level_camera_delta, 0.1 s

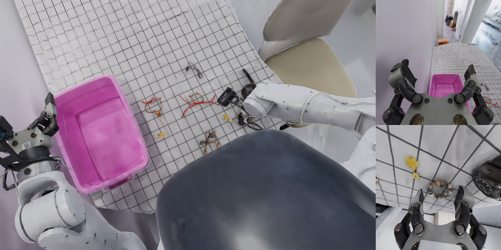R 229 1030 224, -1 100 -1, 62 1 78, 78. L -361 553 145, -43 12 90, 90 0 43, 121. Camera 1043, 0 98 18, 100 0 0

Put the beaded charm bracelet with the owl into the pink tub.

R501505499500500500499 L500500500
